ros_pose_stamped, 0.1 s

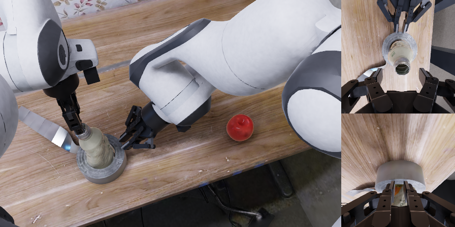R 451 38 77, 1 70 -71, -100 0 -1, 17. L 479 133 216, -18 -1 -98, -98 1 18, 65. Camera 53 57 891, 47 -17 -87, -34 -94 0
right_pose: {position: {x: 0.4506, y: 0.0380, z: 0.0766}, orientation: {x: -0.656, y: 0.654, z: 0.263, w: 0.271}}
right_gripper: {position: 0.0171}
left_pose: {position: {x: 0.4787, y: 0.1326, z: 0.2161}, orientation: {x: 0.701, y: -0.707, z: -0.059, w: 0.066}}
left_gripper: {position: 0.0647}

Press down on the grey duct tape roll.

right_pose: {position: {x: 0.4443, y: -0.0086, z: 0.1406}, orientation: {x: -0.654, y: 0.654, z: 0.269, w: 0.270}}
right_gripper: {position: 0.0585}
left_pose: {position: {x: 0.4725, y: 0.1811, z: 0.2782}, orientation: {x: 0.701, y: -0.708, z: -0.060, w: 0.067}}
left_gripper: {position: 0.0848}
